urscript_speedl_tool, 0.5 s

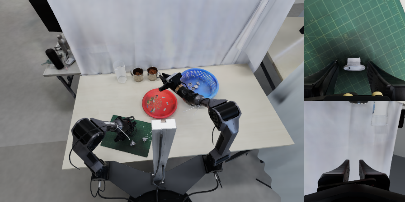R 63 723 631, -62 11 78, -78 3 -63, 18. L -168 950 354, -19 97 16, 68 1 73, 49. Camera 972, 0 85 53, 100 0 0

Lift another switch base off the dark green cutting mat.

speedl(in_tool([0.000, 0.000, 0.000, 0.00, 0.00, 0.00]), a=5) # right
rq_move(207) # right
speedl(in_tool([0.002, 0.000, -0.023, -0.10, 0.02, -0.01]), a=5) # left
rq_move(255) # left
